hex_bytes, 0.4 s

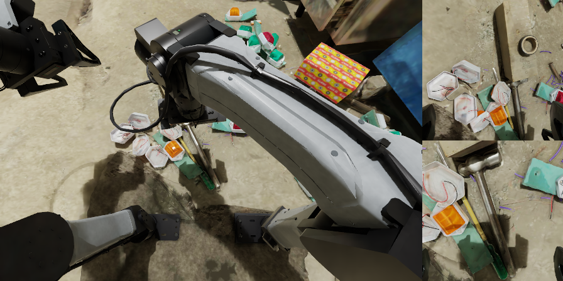R -42 376 210, -5 98 21, 99 2 16, 98. L -268 255 250, 16 85 50, 90 -33 28, 90. Camera 563, 1 93 37, 100 -1 0

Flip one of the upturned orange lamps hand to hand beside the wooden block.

7C05ED91C7F67A47940008577CB8137BD80774725D
